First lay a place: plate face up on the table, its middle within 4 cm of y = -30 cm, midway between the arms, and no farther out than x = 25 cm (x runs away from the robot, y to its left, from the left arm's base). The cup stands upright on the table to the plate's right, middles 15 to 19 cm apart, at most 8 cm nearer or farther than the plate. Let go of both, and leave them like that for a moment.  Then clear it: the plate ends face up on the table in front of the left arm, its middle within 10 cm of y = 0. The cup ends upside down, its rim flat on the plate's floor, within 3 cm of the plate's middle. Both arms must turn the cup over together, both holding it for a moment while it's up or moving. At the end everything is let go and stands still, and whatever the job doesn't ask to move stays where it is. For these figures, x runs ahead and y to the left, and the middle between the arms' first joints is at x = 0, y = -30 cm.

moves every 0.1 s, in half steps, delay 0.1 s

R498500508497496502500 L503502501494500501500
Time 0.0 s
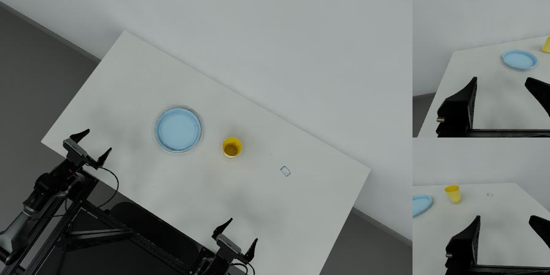C576 R532805241559537571578496438100 L403804322556536574576513436100

R496500517496492505500 L506504501487500501500
R493498530493488507500 L510504505479498504500
R494492539494486509500 L514498508475498502500
R493490549494484509500 L522494512473498503500
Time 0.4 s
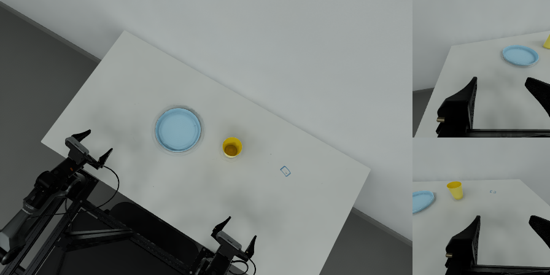C576 R531807245553545572582496443100 L404807322554547570576509436100

R491490557494482509500 L528494515469498500500
R492492566495482510500 L533496519468498501500
R492492571495482510500 L538498523466496502500
R495494574496484509500 L546500528464496503460
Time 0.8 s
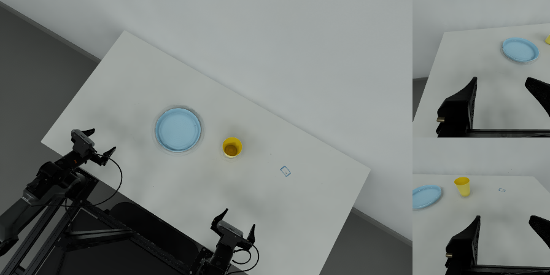C576 R530807254542553574588497452100 L407808324550563560577500436100

R496496576498484508500 L550502530464496503460
R496498576500486507500 L555504534466496502460
R496500576500488507500 L556508536467494504461
R496500576500488504500 L559512538467496504474
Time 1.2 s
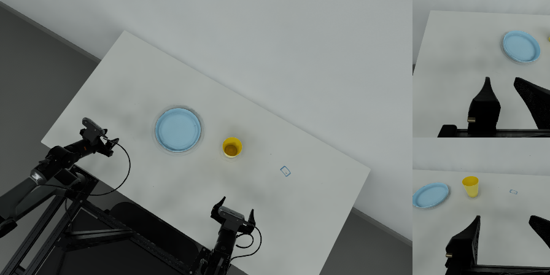C576 R528808267531558575592501461100 L416810330545577545579490439032

R497500578502490503500 L561516537467496504491
R497502578503490501500 L562520534467496504500
R496502576503490501500 L562522532467496504500
R496500576503490501500 L561524530467496504500
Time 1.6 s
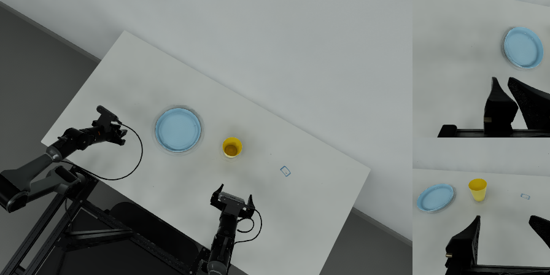C576 R527810277526559576594502466100 L424814336541586532580483443027

R496502576503490501500 L561522530469494503500
R496500576504490500500 L560522528471494502500
R493502575503492498500 L560520528472494501500
R492500574505492497500 L558518525474496500500
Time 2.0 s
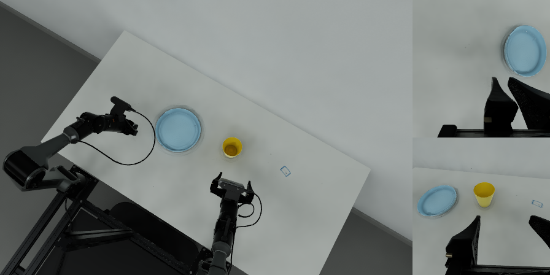C576 R526812289521560577596503471100 L433818342537591519583477448027

R492500571505492497500 L554518523476496499500
R495500567505494497500 L549516519478496499500
R495500560505494497500 L544514517478496499500
R496500550504494495500 L539512513482498497500
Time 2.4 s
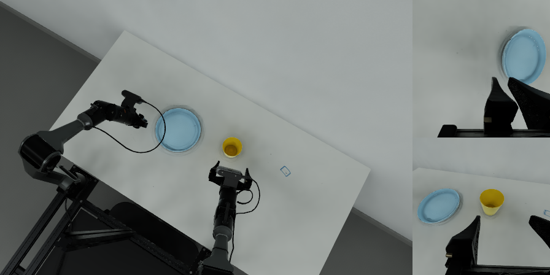C576 R525813301519559579597502476100 L441822347536593509584471453027

R499500540503496498500 L532508510485498498500
R500498533 L529506508487498499500
R499498529503498498500 L524504508489498497500
R498498527 L520504506490498499500
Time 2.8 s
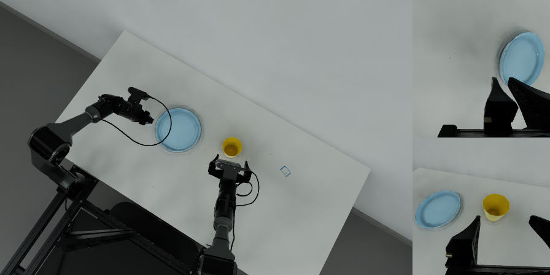C576 R525813305518558579597501477100 L444823349537593504584469455027

R499498524503496498500 L520504506490498499500
R500498523 L519502507492498498500
R499498524 L518502505492498498500
R500496519 L514502503492498498500
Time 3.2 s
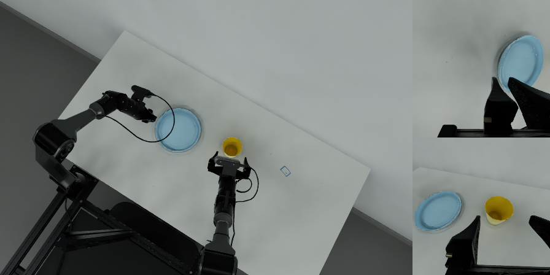C576 R524814308517558580598501478100 L447824350537593501584468456027

R501496513 L510500501494498499500
R501496509 L507498500
R500496507 L507496500
R500496507 L507496500
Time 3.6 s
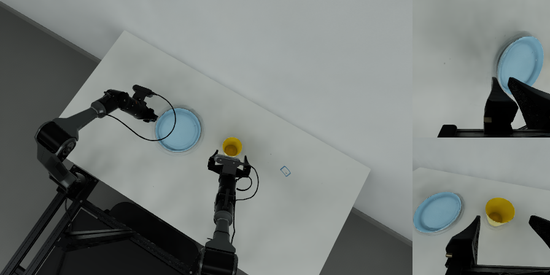C576 R524814309517558580598501479100 L447824350537593500584467457027

R501496506 L506498499
R500496504 L504498500
R500496504
R501498502
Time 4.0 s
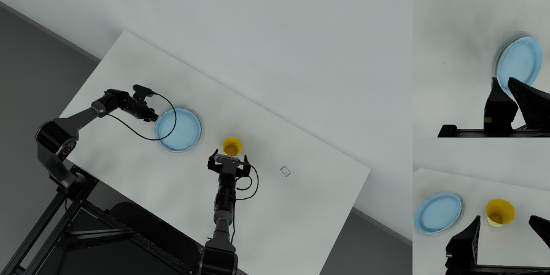C576 R524814310517557580598501479100 L448824351537593500584466458027

hold
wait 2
R503512508 L506512501
R503522517 L513522501
R506534529 L520534502499500498500
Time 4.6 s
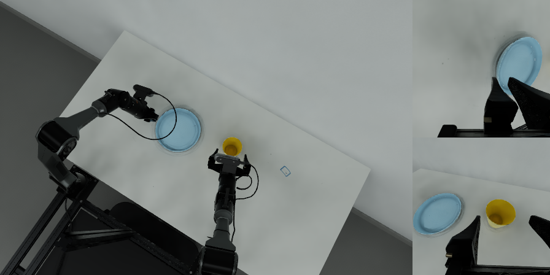C576 R525815311517557580598501479100 L448826350537593498585466459027

R508538535 L527542505
R508536535 L526540507
R507534531 L521536508
R506526525 L517526508506502499500
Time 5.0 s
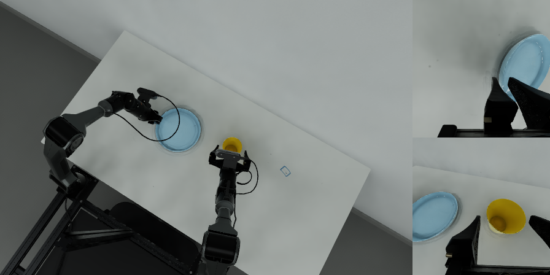C576 R526822316517557580598501479100 L451833350537593496585465461027

R504518518 L513520506506502499500
R504510514 L510512505
R502506511501498497500 L508508505
R501502506501498497460 L506506506504502500473
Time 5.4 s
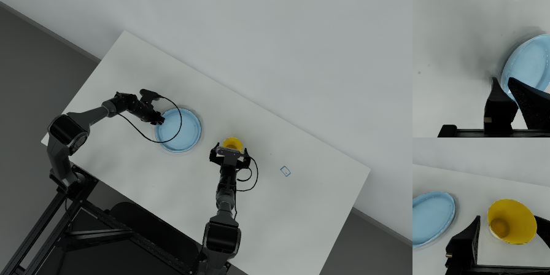C576 R526825319517557580598501479100 L452835350537593497585465461027

R499500503502498499460 L505504504504502500473
R500500500502500499476 L505502504504502500487
R500500500500500500490 L503500505
R500500500499498498490 L503500505
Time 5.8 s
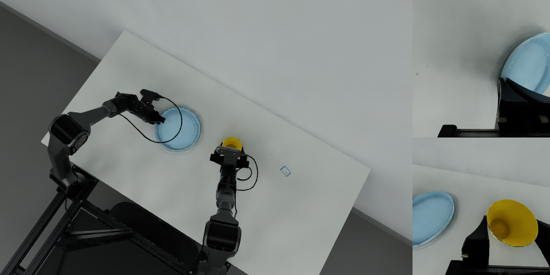C576 R526825319517557581598501479071 L453836350537593497585465461004

R500500500499500498490 L502500503
R499486498 L502486503
R500472500 L502472503
R502458499 L501456502
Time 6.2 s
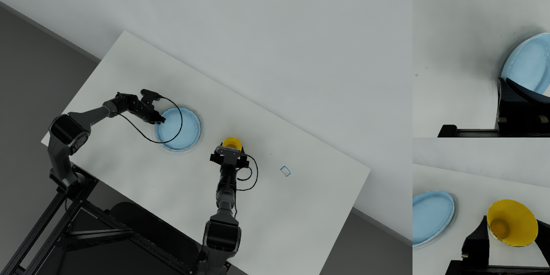C576 R526824319517558580598500479071 L453835351537593498585466460004

R500444500 L500442500
R501456502 L499452498
R500474500 L499468498
R500486500 L496482498
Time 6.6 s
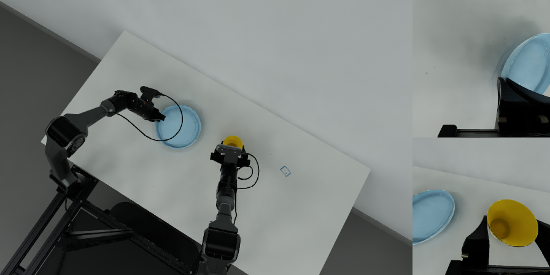C576 R526820319517558580598500479071 L453830351537593499585466459004

R500488500 L498486497
R500488500 L499486498
R500486500 L499486498
R500490500 L499488498
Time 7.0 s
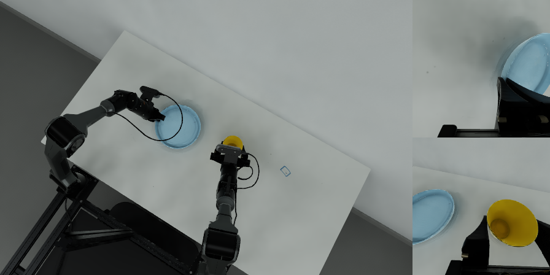C576 R527819319517558580598500479071 L453829351537593498585466459004

R500494500 L500492500
R500496500 L498496501
R500498500
hold
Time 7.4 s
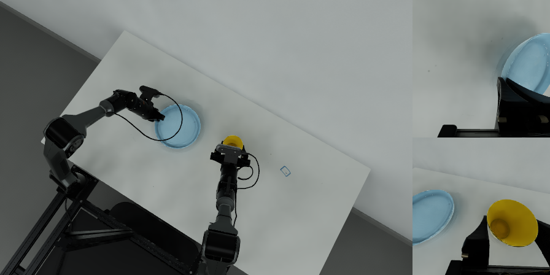C576 R526818319517557580598500479071 L453828351537593499584465459004

hold
R494500490501498502490 L499500484
R488500477 L498502466500502500497
R481504458501496502490 L494504445498504501497
R476506447500494500490 L492508432498506501497
R471506443500494500490 L493508429
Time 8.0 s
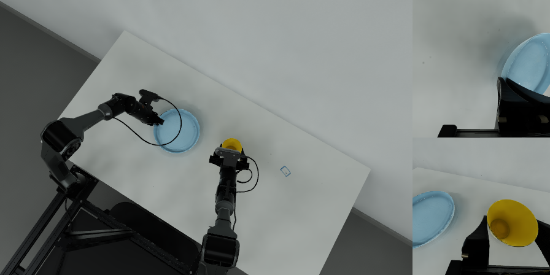C576 R524818314516557580598500480071 L452827343536593497583466456004

R471504443500494500490 L496508429499502498497
R471504443501494502490 L497508431499502498497
R471504443501494502490 L497508431497502499497
R471504443503494501490 L495508432497502499497
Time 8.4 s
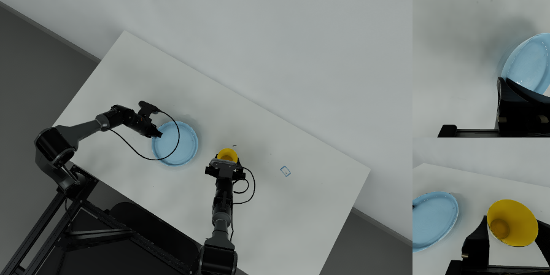C576 R520818304514557581599500483071 L451828331536593495581466453004

R469504444503494501490 L494508430
R472506444501494502490 L494508430499500498497
R472508444501494502490 L494508430499502498497
R472516444 L494512433497502499497
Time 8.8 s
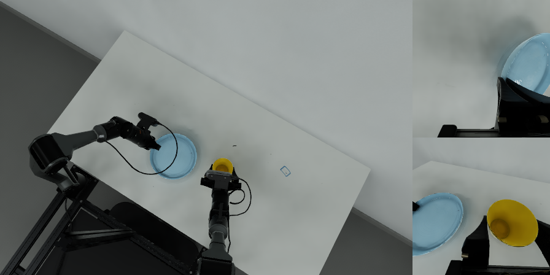C576 R516818295511557581599501486071 L450828319536593493580465451004

R473522446501494502490 L495518435497502499497
R481532458 L495534444
R487538468 L496544453
R491536482 L497546473
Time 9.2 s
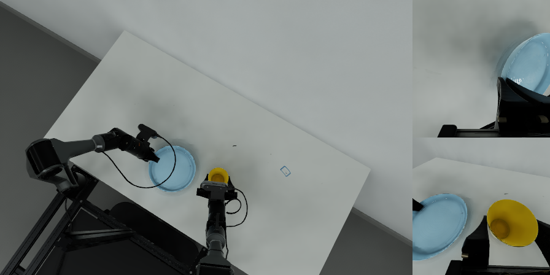C576 R512821288508556582599501489071 L450831309536593491579464450004

R494536487 L497544488
R499528491 L496538498
R500524493 L493532500
R499520491497500499530 L493526500499500503524
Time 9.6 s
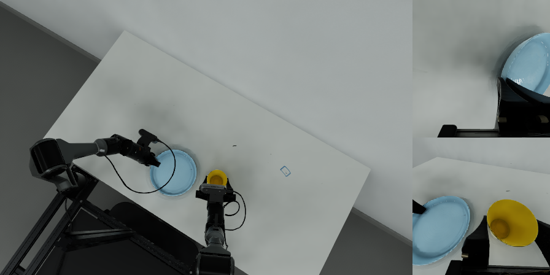C576 R511825288508555583599502489076 L450835308538592491578463450007

R499518491497498499530 L492520498499500503524
R499508484496500500519 L488510500499500503515
R497498476 L482502502
R495476458 L474478504502500503500
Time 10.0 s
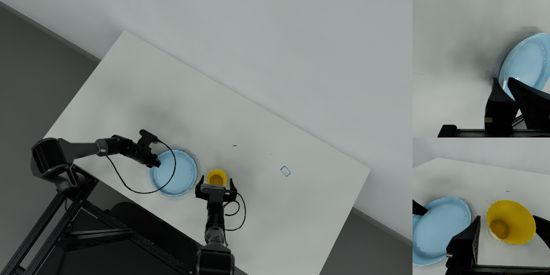C576 R511824288508554584599501489099 L451835308539592491578462450026

R493456443 L468456506503500505500
R493452436493500500500 L464448506506498506500
R493456436491500501500 L465448508506498506500
R496482455491500501500 L476468508
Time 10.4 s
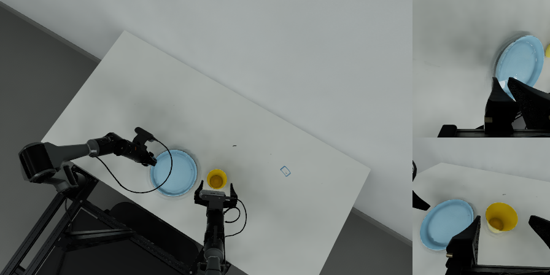C576 R510812279509554584599501489099 L446825309538592494578465448026

R496504472491500501500 L487488506
R499512487494500501500 L493502504
R499512491 L495506503
R500512493 L495506503
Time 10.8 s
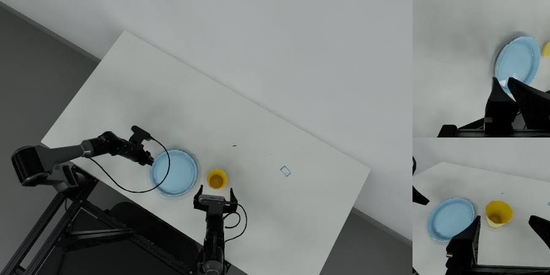C576 R510811278508555583599501489099 L446823309537593495578466448026

R497512492 L495506503
R499510494 L497506502
R500508496 L497506502
R501506497 L497504499
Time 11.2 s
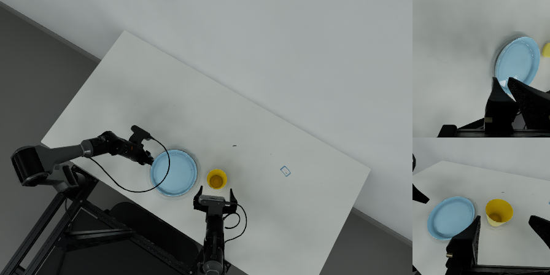C576 R510812277508556583599501490099 L446823309538593495578466448026

R499504498 L497504499
L497504499
L497504499
L497504499
L497504499
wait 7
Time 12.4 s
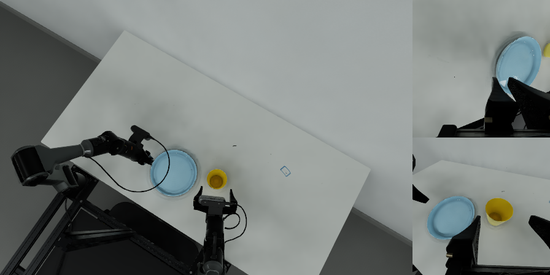C576 R510813277508556582599501489099 L445824309537593495579466449026

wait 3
R502510511 L507510500
R504522521 L514522503
R503532536 L521536503
R503538543 L530544502
R505536546 L528542499
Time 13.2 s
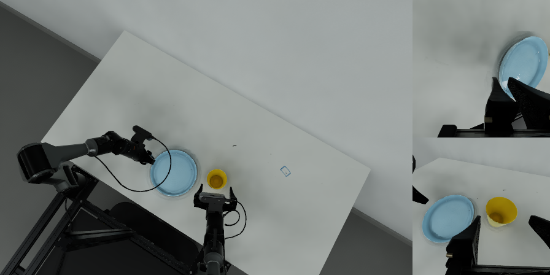C576 R510819280508559581599501489099 L447830310535593495580467449026

R505528549506498499500 L525538498
R503518543506498499500 L519528497
R505512535506500499500 L517522497
R504506526 L514514496
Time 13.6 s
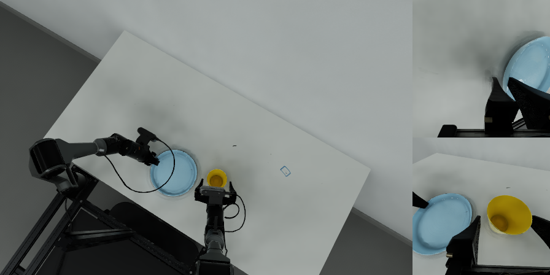C576 R511825286508558581599501490099 L449836310536593495579467449026

R503502519 L511508495
R502496515504500500461 L510504496501502497474
R502494511504500500461 L507504496500502500474
R501492509503500498476 L505502497500502500488
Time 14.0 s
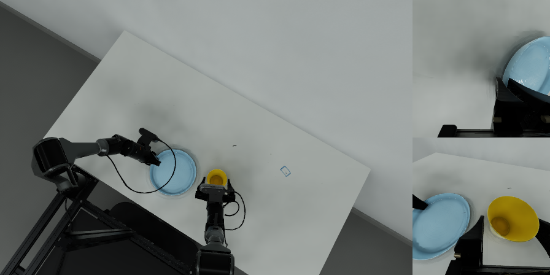C576 R511826287508557582599501490071 L450836310537593495579466449004

R501492509502500499490 L505502497
R501492509503500501490 L505502497
R501496506503500501490 L505502497
R499484503 L503486498
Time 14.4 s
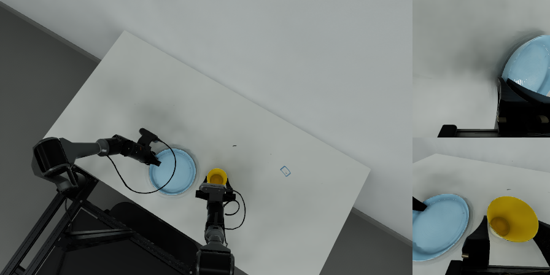C576 R511826288508557582599500490071 L450836310537593495579466448004

R499470503 L502470499
R498458501 L501452497
R500450500 L500438500
R499466498 L503448501
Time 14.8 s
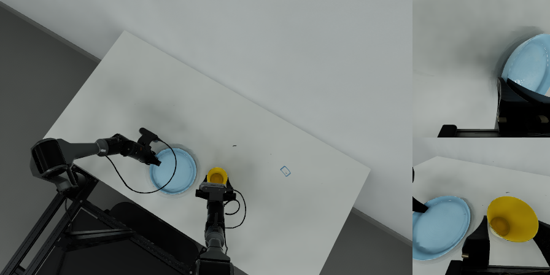C576 R511820289508556582599500490071 L450832309534594494579468448004

R499482498 L507464503
R499492498 L508476505501498494497
R500494500 L508478505503498493497
R498492501 L508478505503498493497
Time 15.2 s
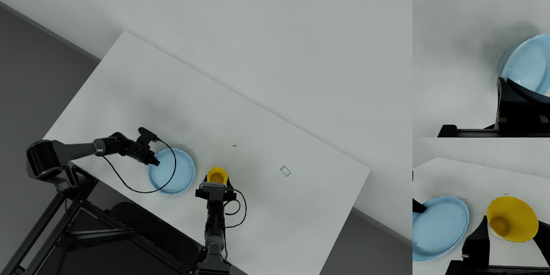C576 R511819288508557582599500490071 L450831309534594494579468448004

R499492503 L508478505503500493497
R498494501 L507484503
L504490502
L503494501
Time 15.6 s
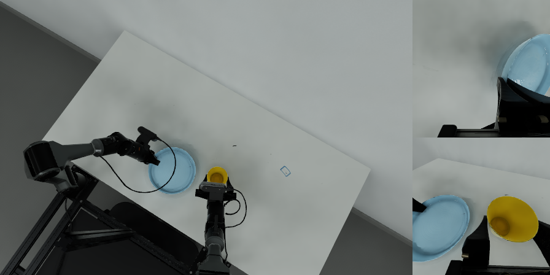C576 R511818288508556582599500490071 L450829309536593495579467448004

hold
hold
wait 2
R498500501499502503490 L489500512500496500497
R498498504500502504490 L476500522500492500497
